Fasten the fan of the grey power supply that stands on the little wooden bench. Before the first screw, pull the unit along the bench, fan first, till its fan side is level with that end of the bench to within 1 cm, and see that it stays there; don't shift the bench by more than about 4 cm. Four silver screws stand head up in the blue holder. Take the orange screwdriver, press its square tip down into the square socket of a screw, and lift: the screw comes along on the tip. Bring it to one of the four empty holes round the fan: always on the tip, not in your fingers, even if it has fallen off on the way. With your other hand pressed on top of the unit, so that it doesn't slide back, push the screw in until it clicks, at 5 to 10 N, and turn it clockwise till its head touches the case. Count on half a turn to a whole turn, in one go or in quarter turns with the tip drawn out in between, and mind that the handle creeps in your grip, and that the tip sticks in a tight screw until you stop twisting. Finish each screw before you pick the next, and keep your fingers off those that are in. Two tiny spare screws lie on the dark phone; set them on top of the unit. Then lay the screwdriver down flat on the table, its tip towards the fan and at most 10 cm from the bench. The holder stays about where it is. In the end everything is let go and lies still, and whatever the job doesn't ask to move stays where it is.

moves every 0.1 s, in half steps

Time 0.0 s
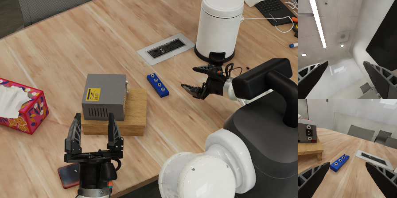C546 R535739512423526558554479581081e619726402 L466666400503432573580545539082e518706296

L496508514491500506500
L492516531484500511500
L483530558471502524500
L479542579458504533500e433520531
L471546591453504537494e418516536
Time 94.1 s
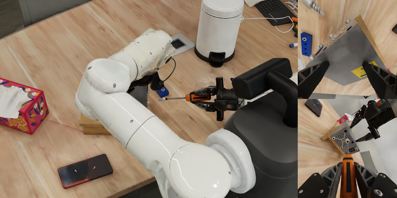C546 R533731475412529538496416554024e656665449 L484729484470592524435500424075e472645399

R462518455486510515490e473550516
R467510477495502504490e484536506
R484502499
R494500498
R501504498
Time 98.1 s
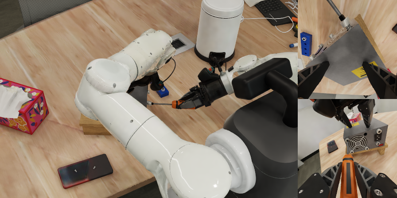C546 R522734469412544484500534594024e648672455 L483729484470592525435499424075e472645399

R498498506475500503490 L507524485495500497500
R498498506486502500490 L507524485495500497500
R500496504503502499490 L507524485495500497500
R500496504521500501490 L507524485495500497500
R505496503515500502490 L507524485495500497500
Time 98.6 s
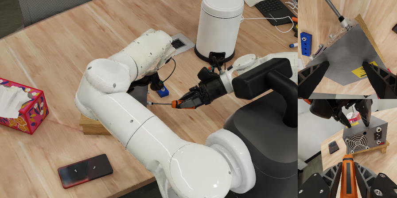C546 R522734469412544483500535594024e648672455 L483729484470592525435499424075e472645399

R509496501 L507524485495500497500
R518498502 L507524485495500497500
R523498501 L507524485495500497500
R516500501510500499490 L507524485495500497500
R506500499520500498490 L507524485495500497500
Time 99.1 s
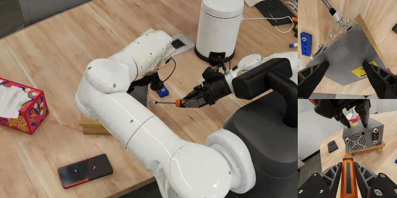C546 R526733470411544487500529596024e651670453 L483729484470592525435499424075e472645399

R501498498542500501490 L505518489
R503500499561500501490 L502512494497500498500
R503500492574500499490 L499506497498500499500
R501498491585500500490 L500500500500498500500
R500498488588498499490
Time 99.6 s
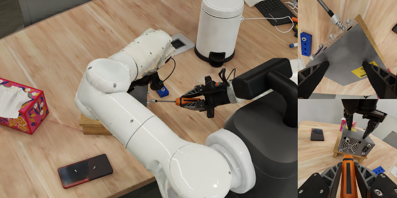C546 R526733472412543519501462592024e653669451 L483729484470592524435499424075e472645399

R501502487587498498490
R500504488579500498490
R499506487572500498490e489546495
R499506490558498499490e490542494
R502508497545500500490
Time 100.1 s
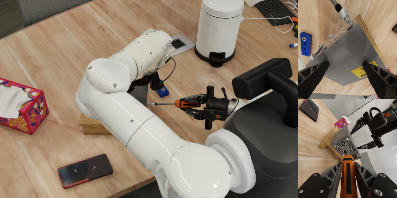C546 R525732471411522541500412547024e651677450 L483729484470592524435499424075e472645399

R503504502532502499490
R504508498517500499490
R501504498507500500490
R502506501
hold
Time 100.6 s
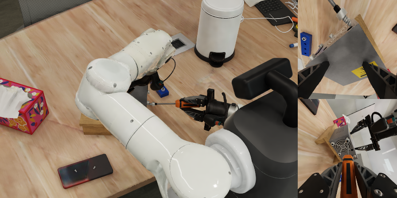C546 R525732471412517544500407536024e650679450 L483729484470592524435499424075e472645399

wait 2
R507502497472506499490 L502508494
R510504495443510497490 L504514490497500498500
R498490496464504501490 L506520487
R485484502493500503490 L508526484495502497500
R483494501 L508524484495502497500
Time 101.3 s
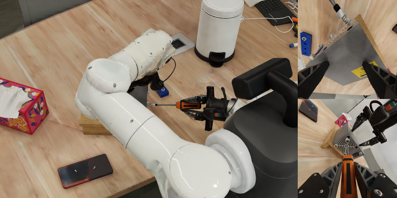C546 R525734470414530541501419559024e651677450 L483729484470592525435499424075e472645399

R483496504 L507524485495502497500
R485498505 L507524485495502497500
R485496502 L507524485495500497500
R489496502 L507524485495500497500
R487494499 L507524485495500497500
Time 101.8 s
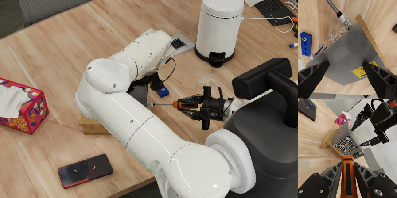C546 R524734471415530543501419559024e650679451 L483729484470592525435499424075e472645399

R486494496 L507524485495500497500
R484492495 L507524485495500497500
R485492493 L507524485495500497500
R486490491 L507524485495500497500
R491490492 L508524484495500497500
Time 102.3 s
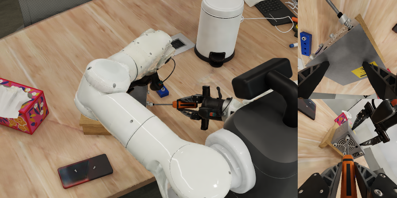C546 R523735472415531543500419559024e649679451 L483729484470592525435499424075e472645399

R494490491 L510524485495500497500
R494490491492496502490 L510524485495502497500
R494492491483498504490 L508524484495502497500
R493490493466498505490 L510524485495502497500
R493492493450498504490 L510524485495500497500
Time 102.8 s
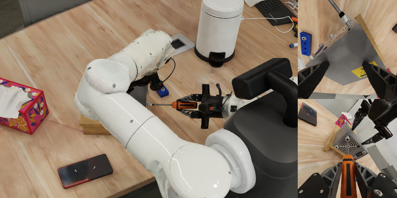C546 R523735471414537536501432574024e650677451 L483729484470592525435500424075e472645399

R495490497444498502490 L510524485494500498500
R497490498441498503490 L508524484494500498500
R496490500441498503490 L508524484493502496500
R496490502441500503490 L510524485493502496500
R495490504441500503490 L509524486495500497500
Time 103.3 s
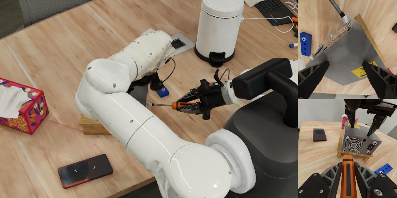C546 R523735469414550509501484599024e652673451 L483729484470592525435499424075e472645399

R495490504441500503490 L507524485495500497500
R496490507444500502490e492518502 L508524484495500497500
R496492507444500502490e488522504 L510524485495500497500
R496494507453502503490 L509524486495500497500
R496494510463502503490 L508524484495500497500
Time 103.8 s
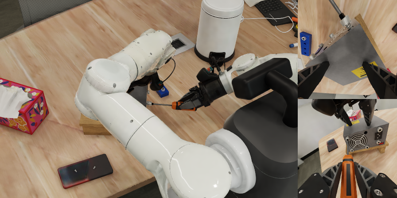C546 R522734468413547484501534594024e649676453 L483729484470592525435499424075e472645399

R497494508475502503490 L508524484495500497500
R497494508485500502490 L510524485495500497500
R498494506503500502490 L510524485495502497500
R497494508521500501490 L508524484495502497500
R502494504516500501490 L508524484495502497500
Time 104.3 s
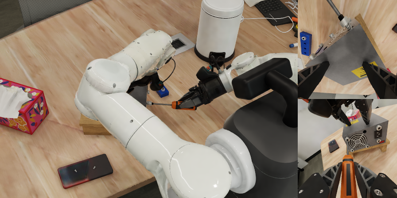C546 R522734469413547483501536593024e649676453 L483729484470592525435499424075e472645399

R506494502 L510524485493500496500
R515494502 L510524485493500496500
R521496501 L507524485495500497500
R514498500509500501490 L508524484495502497500
R506498499519500500490 L510524485495502497500
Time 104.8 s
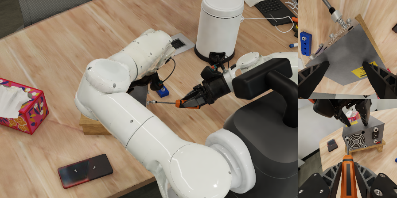C546 R525733470413547486501530595024e651673451 L483729484470592525435499424075e472645399

R501498498542500501490 L507518488
R501500498562500499490 L504512493497500498500
R499498490577498499490 L502506497498498499500
R499496487585498500490 L500500500501498498500
R498498485587498501490
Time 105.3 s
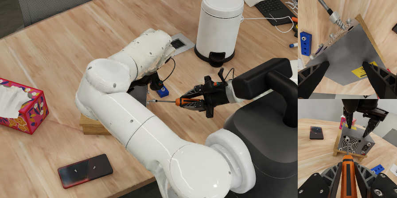C546 R526733472414546521502462592024e654672449 L483729484470592525435499424075e472645399

R500502486587498498490
R500504486579498498490 L503502499
R498504485572498498490e490550489 L503502499
R499508490558500499490e491548487 L501502498
R502508497545502500490
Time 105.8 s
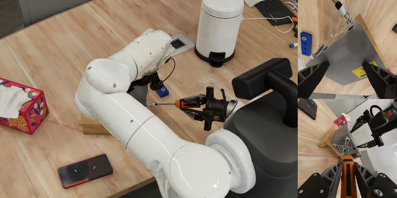C546 R525732470414523545501412547024e652681447 L483729484470592525435499424075e472645399

R503504499532502499490
R500506496517500499490
R498502499507500500490
hold
hold
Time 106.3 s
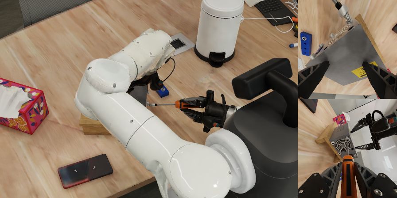C546 R525733470414518548500407537024e651683447 L483729484470592525435499424075e472645399

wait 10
R503500499493502500490 L503510495498500499500
R506500499485504498490 L506516490497500498500
R507496497473506497490 L507520485494502498500
R506494499466508497490 L508526484494502498500
R503490499477506499490 L508524484494500498500
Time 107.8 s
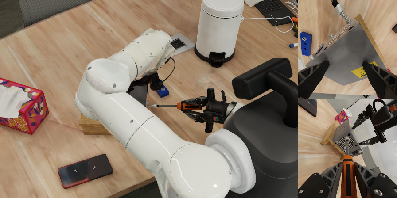C546 R527734470417530547501416555024e652681447 L483729484470592525435499424075e472645399

R500490500487504501490 L508524484
R497496501493502500490 L508524484495500497500
R494496501 L508524484495502497500
R490496501 L508524484495502497500
R486496500 L510524485495502497500
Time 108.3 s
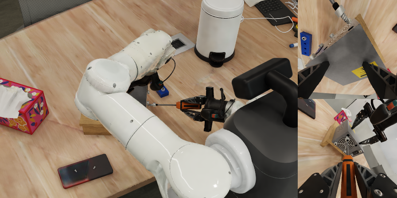C546 R526733469418533547501419559024e652681447 L483729484470592525435499424075e472645399

R485496502 L510524485495500497500
R485496502 L510524485495500497500
R485498502 L508524484495500497500
R486498503 L508524484495502497500
R489496502 L508524484494502498500
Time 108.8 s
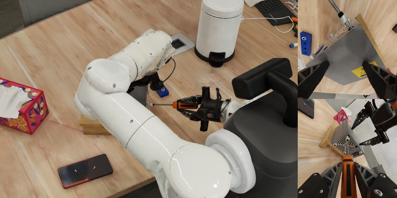C546 R523734470418533547501419558024e650684448 L483729484470592525435500424075e472645399

R487496499 L510524485492502497500
R484494495 L508524484493500496500
R487492494 L508524484495500497500
R495496497 L510524485495500497500
R495496497 L510524485495500497500
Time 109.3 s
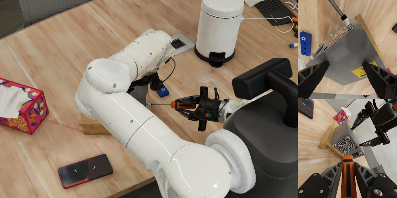C546 R521733470418533547501419558024e649685448 L483729484470592525435499424075e472645399

R498496496 L510524485495500497500
R500496496 L510524485495500497500
R500496496492500502490 L510524485495502497500
R499496497483500501490 L510524485495502497500
R499496497466498502490 L510524485495502497500
R499496497451498502490 L510524485493502496500
R498494499444500502490 L510524485493500496500
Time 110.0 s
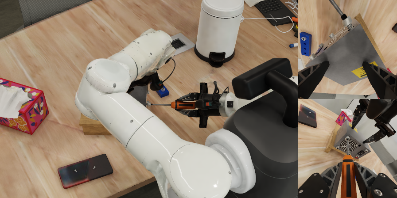C546 R522734470418545535502440580024e651681449 L483729484470592525435499424075e472645399

R497492501441500503490 L508524484495500497500
R498492503441500503490 L508524484
R498494503441500503490 L510524485495500497500
R498494503441500503490 L510524485495500497500
R500494504441500503490 L508524484495502497500
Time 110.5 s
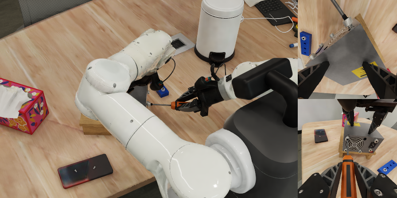C546 R522734469417556506503494600024e651678450 L483729484470592525436499424075e472645399

R498496506441500503490e490518501 L510524485495502497500
R498496506441500503490e485526502 L510524485495502497500
R498496506450502504490 L510524485495500497500
R498496506461502501490 L510524485495500497500
R498498506474502500490 L508524484493502496500
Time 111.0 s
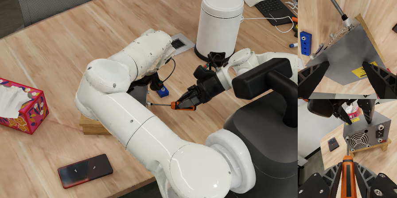C546 R521733468416551481502538592024e648682451 L483729484470592525435499424075e472645399

R498496506483502501490 L508524484493502496500
R501498506502500501490 L510524485495500497500
R501498506521500501490 L510524485495500497500
R505496503516500501490 L508524484495500497500
R509496501 L508524484495500497500
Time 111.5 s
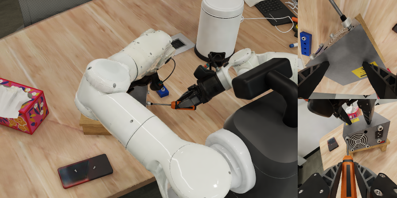C546 R522733469416552483502535594024e648681451 L483729484470592525435499424075e472645399

R517498503 L510524485495500497500
R522498502 L510524485495500497500
R516498501509502501490 L508524484495502497500
R506498499519502500490 L508524484493502496500
R502498497542500498490 L507518488495500497500
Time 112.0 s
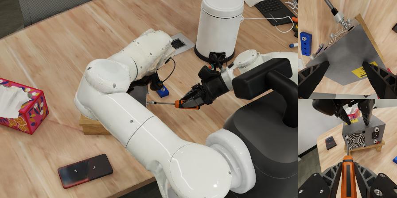C546 R525733470416554491503522597024e652678449 L483729484470592525435499424075e472645399

R501498498560498498490 L504512493
R502498489577498499490 L502506497498500499500
R500500488587498498490 L501500498500500500500
R500502481588498496490
R499504483588500496490
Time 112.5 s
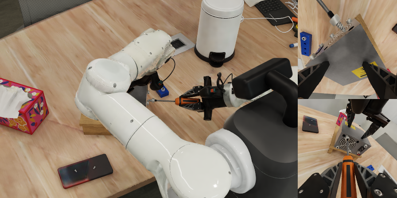C546 R525732472418546533503445584024e654677447 L483729484470592524435499424075e472645399

R498506480578498497490
R500510481569498496490
R502510489557500496490e490546482
R503514492544500497490e492540483
R504508500529502499490
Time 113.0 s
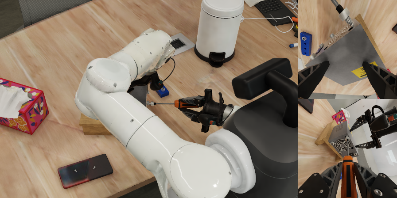C546 R524732470418523552501409541024e651688444 L483729484470592525435499424075e472645399

R503508499517500499490
R501504498508500498490
R502506501
hold
hold
